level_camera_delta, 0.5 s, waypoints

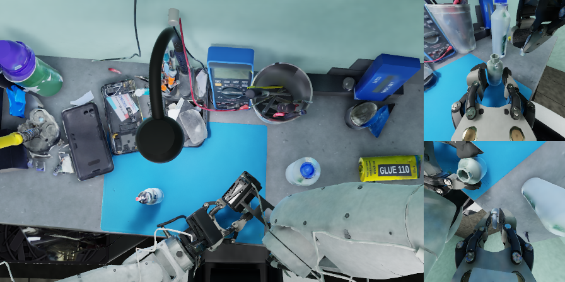R 97 806 -69, -1 100 0, 65 1 76, 16. L 18 840 -44, 80 10 59, 59 -2 -80, 31. Camera 890, -6 99 11, 100 6 0

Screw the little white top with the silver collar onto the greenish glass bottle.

R460460504500461500484 L502515467500526499469
